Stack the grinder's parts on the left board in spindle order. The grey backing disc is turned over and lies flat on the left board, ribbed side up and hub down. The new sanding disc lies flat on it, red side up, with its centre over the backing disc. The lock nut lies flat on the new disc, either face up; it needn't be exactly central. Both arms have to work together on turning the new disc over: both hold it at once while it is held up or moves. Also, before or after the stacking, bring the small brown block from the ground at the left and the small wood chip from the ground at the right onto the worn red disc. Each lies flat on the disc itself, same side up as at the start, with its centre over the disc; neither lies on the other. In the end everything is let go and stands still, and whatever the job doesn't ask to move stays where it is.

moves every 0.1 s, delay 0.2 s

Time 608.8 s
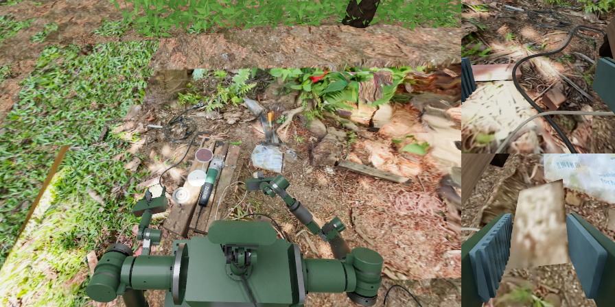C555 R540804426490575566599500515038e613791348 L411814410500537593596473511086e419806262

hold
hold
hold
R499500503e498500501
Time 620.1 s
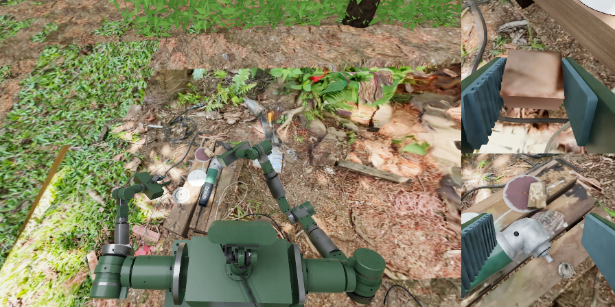C555 R496778445457574552577499564064e575774360 L423815425558557558571499430036e397806308

L519480513500506500490
L505493505
hold
hold
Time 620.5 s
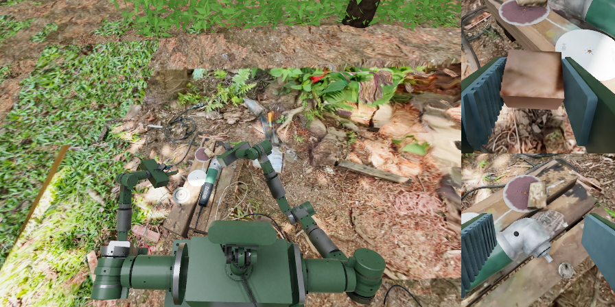C555 R496778445457574552577499564064e575774360 L434800433564557552563501422036e395802324

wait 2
L521503516e514499512
L563505544e540495535
L575500547e545491539
L542496524e524494521
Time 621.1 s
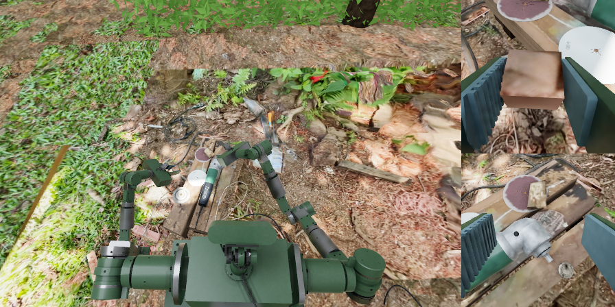C555 R496778445457574552577499564064e575774360 L440803438563558552564500423036e398801327

L508498506
hold
hold
hold
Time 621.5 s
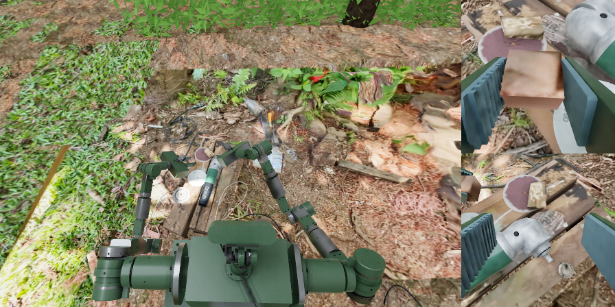C555 R496778445457574552577499564064e575774360 L456801447564557552563500422036e409799336

L502502506e502499503
L508508520e506495512
L515515533e510490520
L519517540e513487525
L517516536e512487523
L512509523e508491515
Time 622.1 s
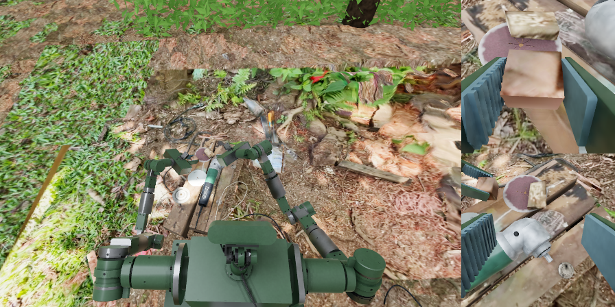C555 R496778445457574552577499564064e575774360 L458806454563558552564499423036e411797340

L505502509e503496506
L501500502
hold
hold
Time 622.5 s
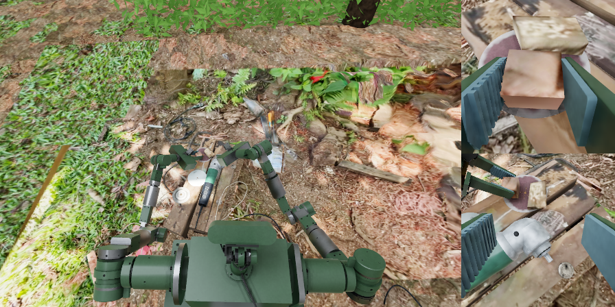C555 R496778445457574552577499564064e575774360 L463811464563557552564499423036e414793347

hold
L500501500
L500503500
L500505500
L500505500
L500505500
L500505500
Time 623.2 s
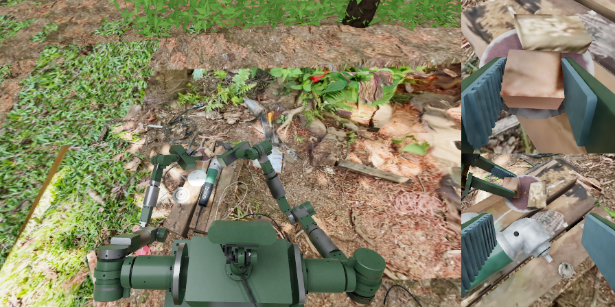C555 R496778445457574552577499564064e575774360 L463812465563557552564500423036e414793347

L500505500
L500500500
L500500500
L500502500
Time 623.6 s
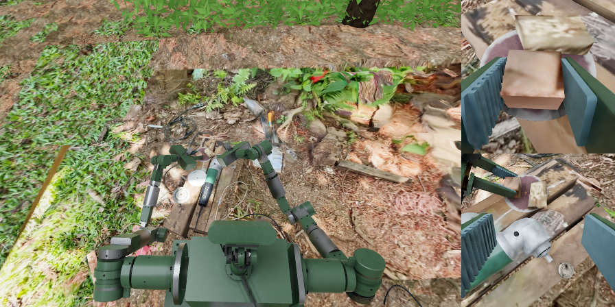C555 R496778445457574552577499564064e575774360 L463812465564556553564500423036e414793347

hold
hold
L500501499500500500514
L500501499500500500514
L500502499500500500510
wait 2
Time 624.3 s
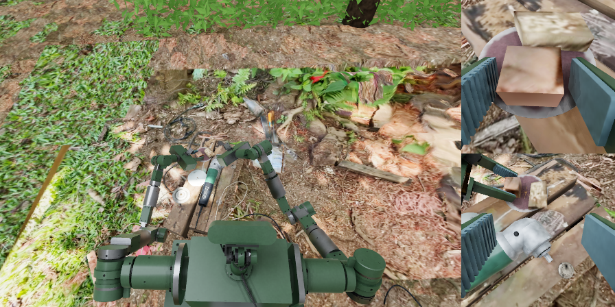C555 R496778445457574552577499564064e575774360 L463812465563557552564500423050e414793347

hold
L496485497
L491471493
L485463488500500500537
L479459484500500500537
L487476491500500500521
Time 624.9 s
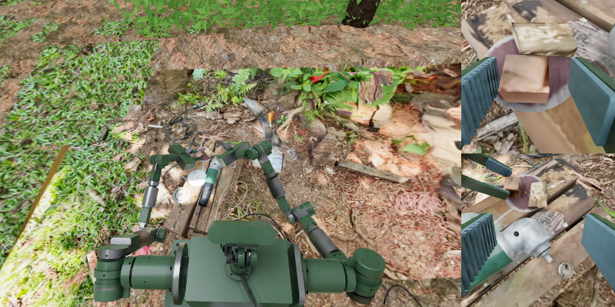C555 R496778445457574552577499564064e575774360 L461806462564557552563499422057e413793346

L497495498
hold
hold
hold
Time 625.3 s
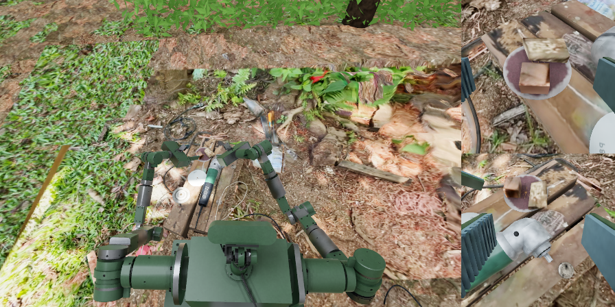C555 R496778445457574552577499564064e575774360 L456797459563557552564500423087e410792347

L500503499500501501500e501500500
L500509496499505501500e503499502
L501516491497509501500e506497505
L504521485496514501500e510496507
L508521479497518500500e512494509
L512518474497521497500e513494509
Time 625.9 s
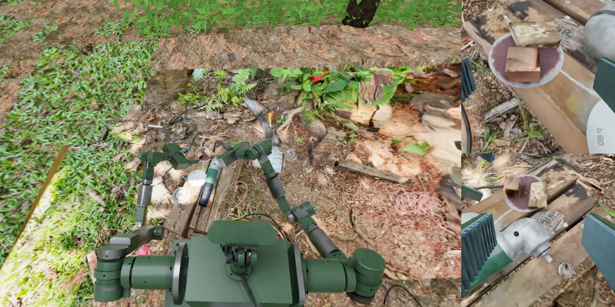C555 R496778445457574552577499564064e575774360 L457803456567560543555499416087e412792348

L515514470498523494500e514493510
L518507467500524491500e515493509
L520500466503523488500e515493508
L519495469504521487500e514494507
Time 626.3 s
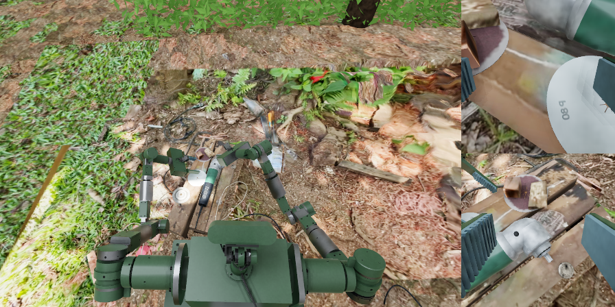C555 R496778445457574552577499564064e575774360 L462810444580557517525494403087e417789352

L516493474504517488500e511494507
L512491480504513489500e508495505
L507494488503508493500e505497503
L502498496501502498500e502499501
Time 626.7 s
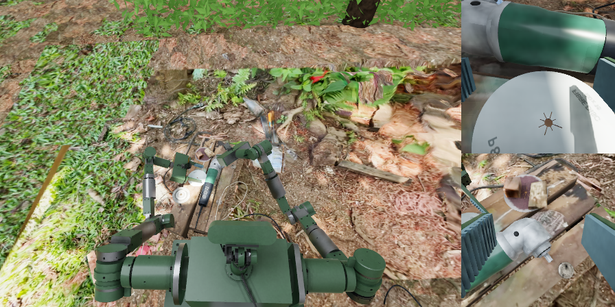C555 R496778445457574552577499564064e575774360 L469809432590543496497497400087e422787355

hold
hold
hold
hold
